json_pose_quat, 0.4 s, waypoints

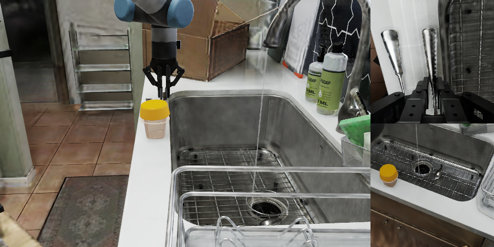R 630 84 291, -11 -7 -99, 63 -78 -2, 9. Camera -108 -659 648, 68 61 -40, 66 -75 0
{"arm": {"position": [0.630, 0.084, 0.291], "rotation": [0.014, 0.940, 0.334, -0.066], "gripper": 0.009}}

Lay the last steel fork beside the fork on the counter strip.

{"arm": {"position": [0.624, 0.091, 0.275], "rotation": [0.011, 0.938, 0.344, -0.033], "gripper": 0.000}}
